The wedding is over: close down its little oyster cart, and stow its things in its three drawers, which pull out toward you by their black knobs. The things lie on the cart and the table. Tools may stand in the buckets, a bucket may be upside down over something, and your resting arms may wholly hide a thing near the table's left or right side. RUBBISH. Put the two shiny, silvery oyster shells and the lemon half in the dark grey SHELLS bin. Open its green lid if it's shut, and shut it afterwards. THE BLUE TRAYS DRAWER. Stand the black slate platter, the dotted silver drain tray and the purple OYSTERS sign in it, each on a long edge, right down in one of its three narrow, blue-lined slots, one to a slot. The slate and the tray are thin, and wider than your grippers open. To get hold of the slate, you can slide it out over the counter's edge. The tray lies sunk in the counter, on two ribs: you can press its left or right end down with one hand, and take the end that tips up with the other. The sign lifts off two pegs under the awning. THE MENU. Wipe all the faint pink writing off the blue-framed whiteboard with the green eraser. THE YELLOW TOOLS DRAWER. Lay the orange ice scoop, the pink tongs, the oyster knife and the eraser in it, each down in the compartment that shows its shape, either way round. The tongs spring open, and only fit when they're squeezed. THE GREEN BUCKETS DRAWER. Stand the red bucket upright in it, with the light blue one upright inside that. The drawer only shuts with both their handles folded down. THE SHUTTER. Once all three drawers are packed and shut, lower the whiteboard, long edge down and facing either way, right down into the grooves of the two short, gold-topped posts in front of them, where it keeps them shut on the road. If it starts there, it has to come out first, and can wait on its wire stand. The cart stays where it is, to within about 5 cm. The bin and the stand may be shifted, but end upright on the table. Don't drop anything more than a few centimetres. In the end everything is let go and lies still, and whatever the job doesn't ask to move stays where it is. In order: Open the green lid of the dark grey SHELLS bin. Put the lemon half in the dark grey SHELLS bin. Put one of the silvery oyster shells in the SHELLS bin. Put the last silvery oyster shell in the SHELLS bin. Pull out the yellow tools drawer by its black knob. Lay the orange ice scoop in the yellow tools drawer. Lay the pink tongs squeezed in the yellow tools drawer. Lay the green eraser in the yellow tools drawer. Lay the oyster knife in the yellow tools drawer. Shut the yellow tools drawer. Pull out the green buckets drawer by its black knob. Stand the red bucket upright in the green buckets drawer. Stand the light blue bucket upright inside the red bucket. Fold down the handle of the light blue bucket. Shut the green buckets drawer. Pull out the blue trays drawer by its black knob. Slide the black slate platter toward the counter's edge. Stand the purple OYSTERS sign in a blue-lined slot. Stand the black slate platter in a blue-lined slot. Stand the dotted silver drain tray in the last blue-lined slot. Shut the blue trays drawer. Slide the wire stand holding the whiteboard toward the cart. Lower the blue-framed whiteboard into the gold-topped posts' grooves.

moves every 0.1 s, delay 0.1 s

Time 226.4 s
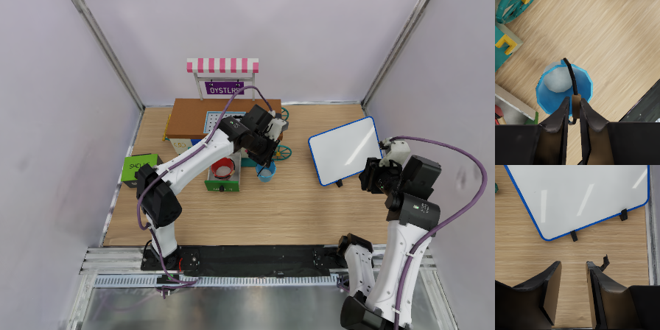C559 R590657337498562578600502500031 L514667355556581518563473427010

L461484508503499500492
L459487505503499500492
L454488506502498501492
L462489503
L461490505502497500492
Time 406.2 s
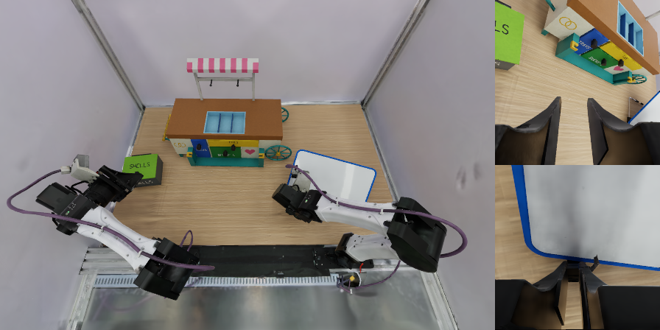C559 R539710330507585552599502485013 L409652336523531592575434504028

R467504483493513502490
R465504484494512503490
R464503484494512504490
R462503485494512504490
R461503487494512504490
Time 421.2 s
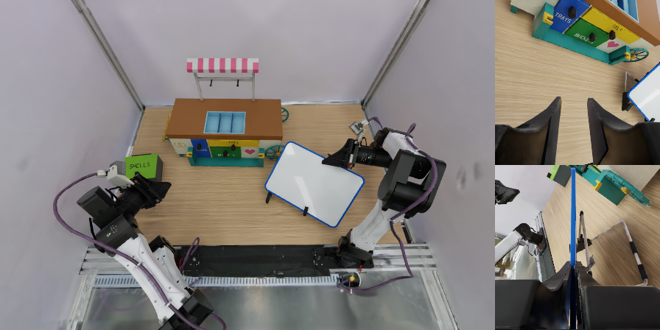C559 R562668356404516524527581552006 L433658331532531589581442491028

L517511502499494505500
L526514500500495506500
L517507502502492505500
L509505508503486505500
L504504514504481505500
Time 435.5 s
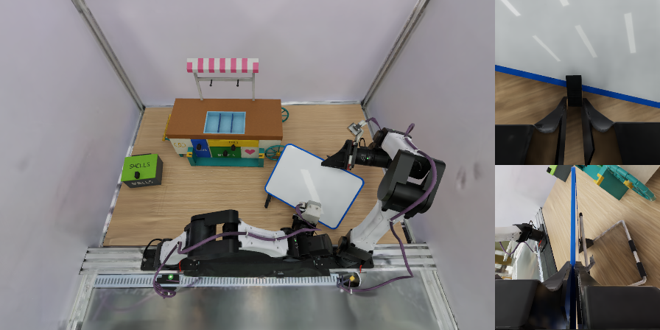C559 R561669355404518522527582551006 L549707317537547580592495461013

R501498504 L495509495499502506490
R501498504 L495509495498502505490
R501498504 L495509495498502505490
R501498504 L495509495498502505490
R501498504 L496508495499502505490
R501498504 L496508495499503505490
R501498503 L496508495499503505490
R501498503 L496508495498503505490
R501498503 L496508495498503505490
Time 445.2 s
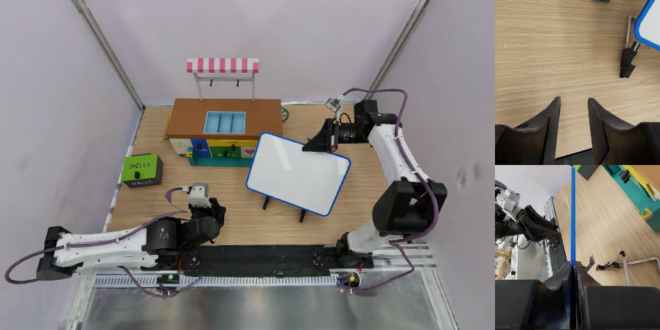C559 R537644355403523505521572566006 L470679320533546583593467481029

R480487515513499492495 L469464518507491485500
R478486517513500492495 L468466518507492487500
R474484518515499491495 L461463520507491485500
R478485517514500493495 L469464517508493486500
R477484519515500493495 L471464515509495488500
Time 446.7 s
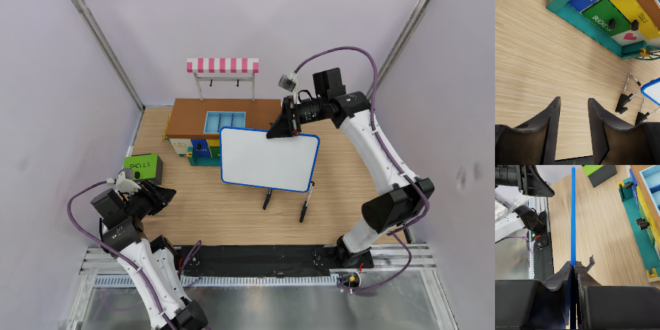C559 R508628355407536495514547587006 L431666330528542587574434508029

R469495530516502496495 L461457516516500509500
R469498530517503496495 L461460514514501511500
R469499531517503497495 L459461513514500512500
R463498533520503497495 L449459514513497511500
R467498530518503498495 L453465513511496511500
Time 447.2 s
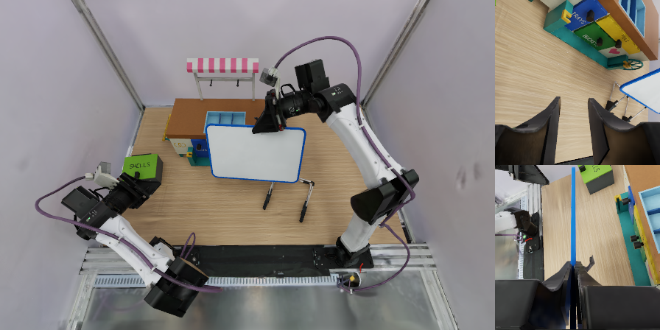C559 R498626357408539494510538592006 L419660333529536589568427507029

R464501532520502498495 L469472509510498513500
R460502534522502498495 L481475505510499516500
R465501533521503499495 L486475504510499518500
R463506532520502500495 L485475504510498517500
R466509531519503500495 L484476505509498517500
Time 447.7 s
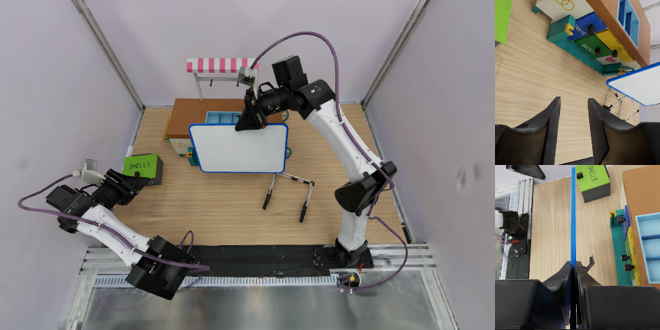C559 R485627359410542493505527596006 L413658335530534589565424507029

R470504533520504502495 L484476504509498517500
R470504532520503503495 L485479505508498516500
R472502532520503504495 L487486504506498512500
R473502532519504504495 L490494504504499508500
R476501532518504504495 L492498503502499504500
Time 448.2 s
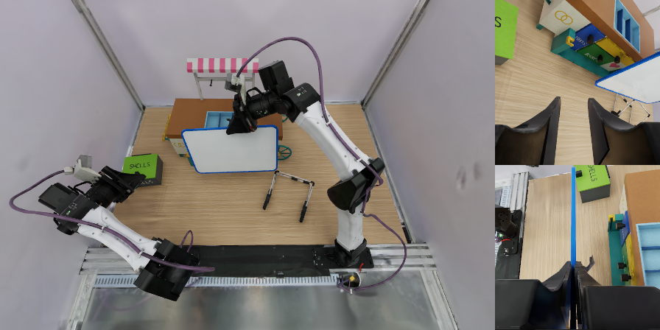C559 R479631360411544492502521598006 L411653336525531592573432503029

R477500531517505504495 L495499502
R479498530517505504495 L497500501
R479498530517505505495
R478499530517504505495
R478500530516504505495
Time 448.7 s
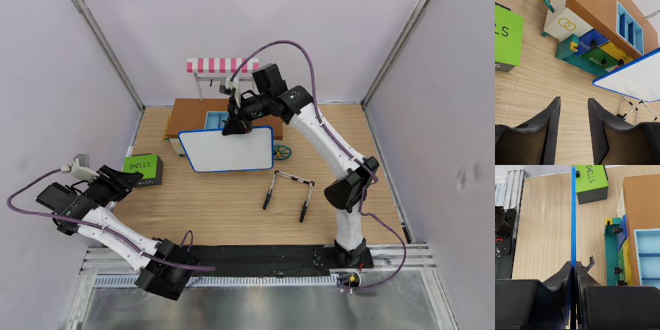C559 R476633361411544493500517599006 L409652336523530593576435502029

R478503530516504504495
R480502529515505504495
R483499528514505504495
R485496528514506504495
R486497528513506504495
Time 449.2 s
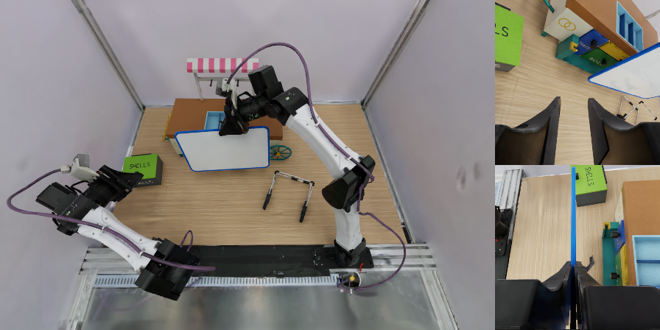C559 R474635362411544492499515599006 L409652336523530593576435502029

R486497528513506504495
R486496527513505504495
R487496526513505504495
R490492521512504504495
R493486516511503505495
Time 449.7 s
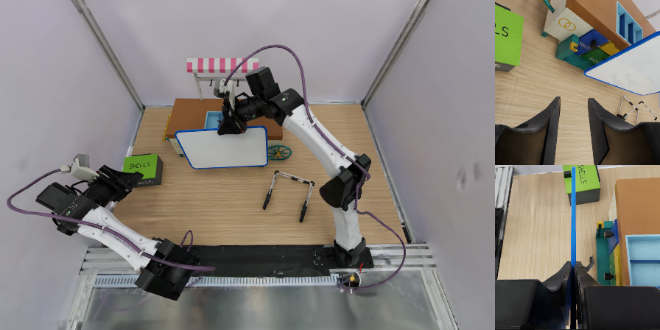C559 R471638366411546497502511599006 L409652336523530593576435503029

R495482510509502506495
R496483506507501505495
R497487502504500504495
R499491499502500502495
R501494498
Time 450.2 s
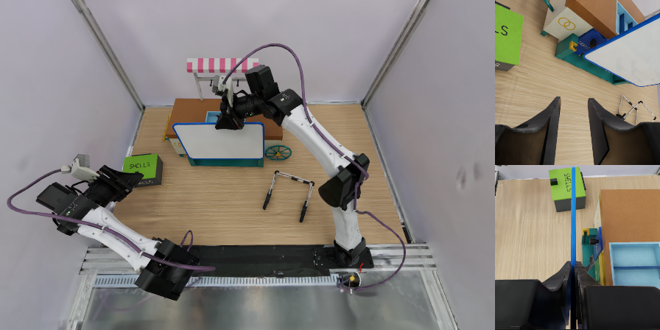C559 R470635369410542502504503600006 L409652336523530592575434503029

R501495497
R502496497
R502496497
R502498497
R502499497
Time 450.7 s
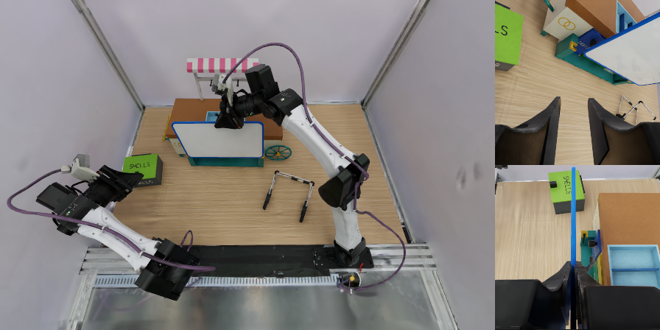C559 R470635370409542502504502600006 L409652336523530592575434503029

R502499497
R502499497
R502499497
R502499497
R502499497
R502499498
R501501498
R500503499
R500504500
R500504500
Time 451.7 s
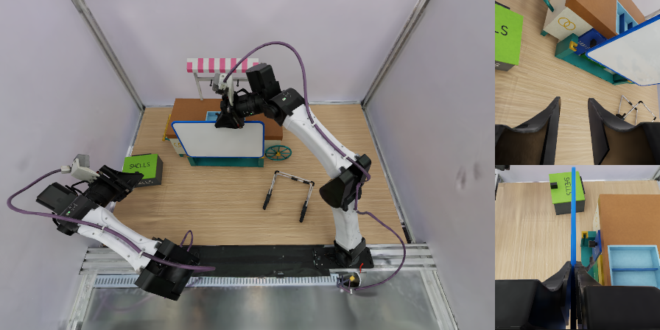C559 R470633369409542502504502600006 L409652336523530592575434503029

R499505505499499500495
R499507510
R499508515499499501495
R498510519499499502495
R496513523
R496519527
R495519525498500501495
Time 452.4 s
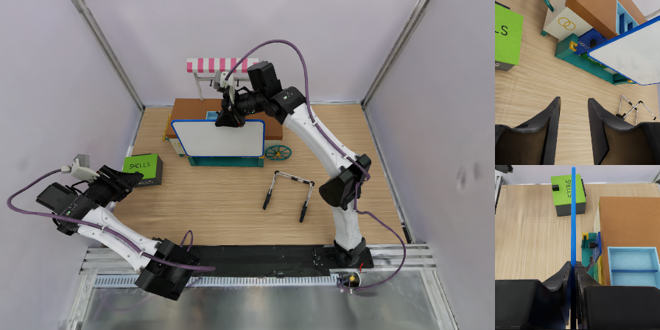C559 R470632370408540501502502600006 L409652336523530592575434503029

R496519521
R497517518
R496516518
R496518518
R496520517
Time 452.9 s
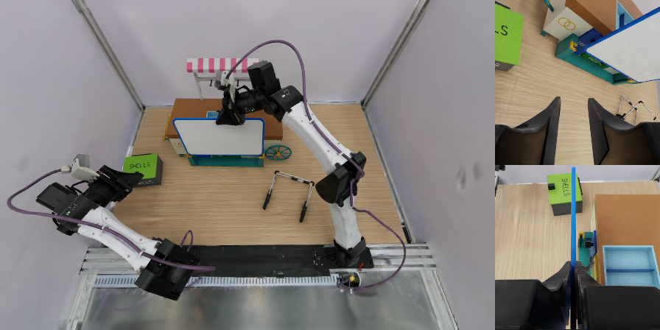C559 R470635373408540501503504600006 L409652336523530592575434503029

R496518515
R496518514
R496519513
R497518512
R497517512
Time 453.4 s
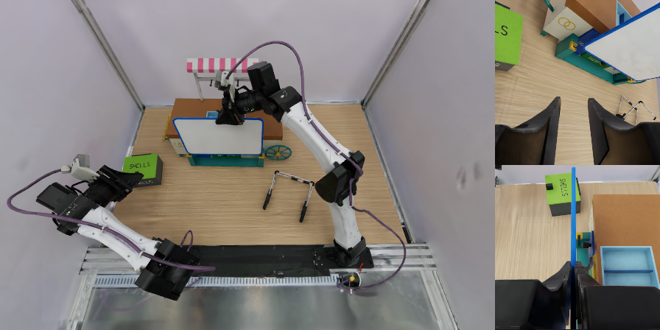C559 R470635374408539501503503600006 L409652336523530592575434503029

R497517512
R498517511
R498517509
R499512505
R499504501
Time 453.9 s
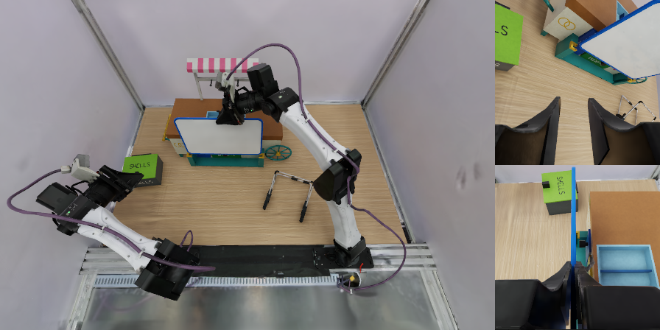C559 R469640377408539501503504600006 L409652336523530592575434503029

R499497498
R500495498
R500495498
R500496498
R500496498
R500496498
R500496498
R500496498
R501496499
R502495499
R502495500
R503494500501500501495
R503494500
R503498500
R503501501
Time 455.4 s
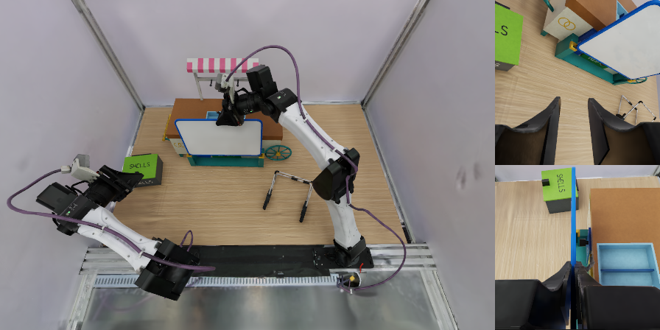C559 R469641378408540500502505600006 L409652336523530592575434503029

R503505501
R503505500
R502508500
R502510500
R502512502
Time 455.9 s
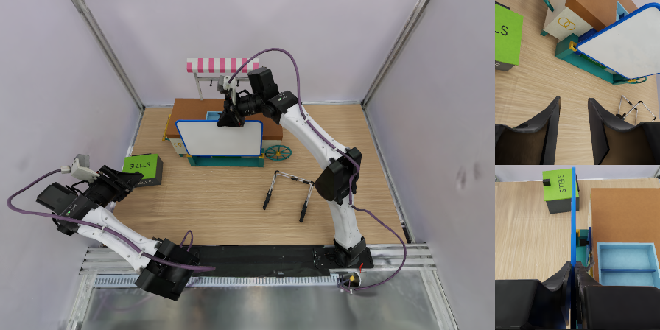C559 R470642378407538499501504600006 L409652336523530592575434503029

R502515503
R501515503500503498495
R500518503499503498495
R500520504499503498495
R499521504499503497495
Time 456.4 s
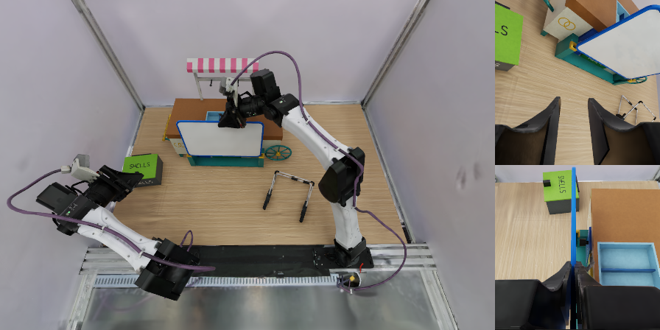C559 R471643377407536499501503600006 L409652336523530592575434503029

R499520504499503497495
R498520504499503496495
R498520504499503496495
R498520504499503496495
R498520504499503496495
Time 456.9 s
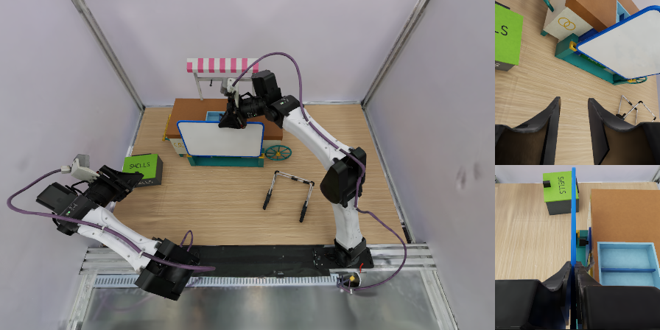C559 R471643377406535500501503600006 L409652336523530592575434503029

R498520504499503496495
R498519504498503496495
R498518504498502496495
R498518504498502496495
R498518504498502496495
R498518504498502496495
R498518504498502496495
R498518504498502496495
R498517504498502496495
R498517503498502496495
R498517503498502496495
R498517503498502496495
